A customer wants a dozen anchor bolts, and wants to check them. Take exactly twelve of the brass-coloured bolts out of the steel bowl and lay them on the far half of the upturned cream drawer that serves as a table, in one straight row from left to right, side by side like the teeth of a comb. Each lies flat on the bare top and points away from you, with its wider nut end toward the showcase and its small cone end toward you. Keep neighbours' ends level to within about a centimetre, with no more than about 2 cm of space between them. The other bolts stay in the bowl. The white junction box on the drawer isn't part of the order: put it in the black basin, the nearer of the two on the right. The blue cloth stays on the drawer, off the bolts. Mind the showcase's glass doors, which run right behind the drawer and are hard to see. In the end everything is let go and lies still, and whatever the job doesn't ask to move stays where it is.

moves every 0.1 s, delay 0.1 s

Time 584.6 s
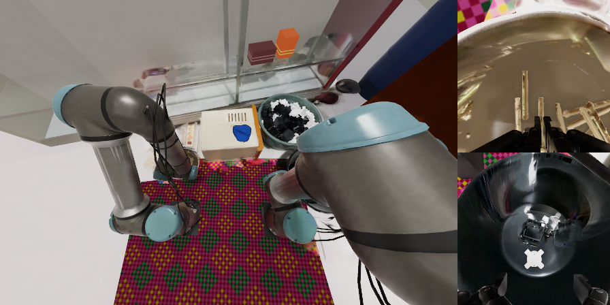C567 R650667288500600499510501599087 L420735319503600502461500592007

L501446501499492500493
L502432502499483500493
L510426510499475500493
L519423517499470500493
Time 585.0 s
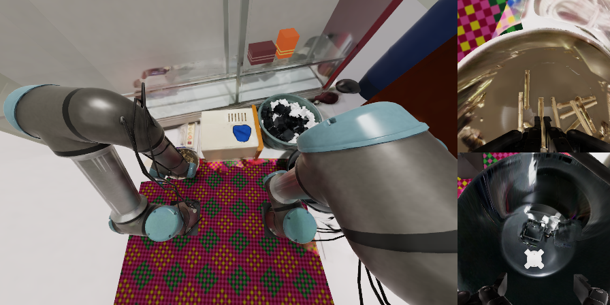C567 R650667288500600499510501599087 L420721320502600501454500589007

L527425525499468500493
L534427532498466500493
L537428535498466500493
L540429537498466500493
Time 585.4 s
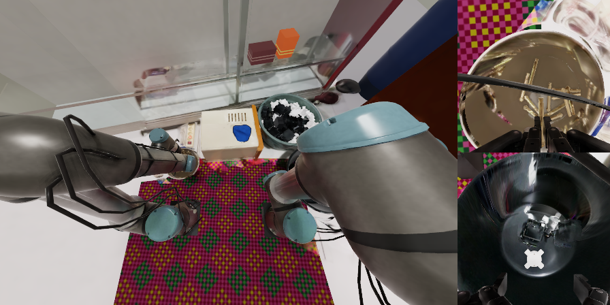C567 R650667288500600499510501599087 L426706325502600501435501576007

L541430538498466500493
L541430539499466500493
L542430539499465500493
L542430540499465501493
